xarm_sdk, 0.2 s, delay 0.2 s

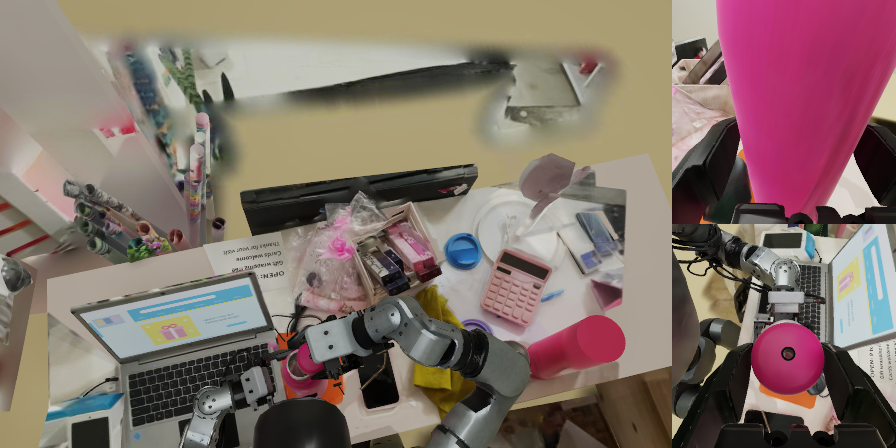R 193 2 294, -17 75 -64, 97 23 1, 49. L 188 22 138, 22 -97 -11, -98 -22 1, 74. Camera 67 -31 1123, 39 -3 -92, -9 -100 -1
right.set_servo_cartesian([192.5, 1.7, 293.6, 179.5, -49.9, 103.6])
right.set_gripper_position(507)
left.set_servo_cartesian([187.6, 22.0, 138.1, 173.8, -83.8, -71.2])
left.set_gripper_position(772)

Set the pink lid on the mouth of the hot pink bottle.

right.set_servo_cartesian([189.7, 18.7, 285.6, 180.4, -49.7, 102.7])
right.set_gripper_position(60)
left.set_servo_cartesian([187.5, 22.0, 138.1, 173.5, -83.8, -71.0])
left.set_gripper_position(352)
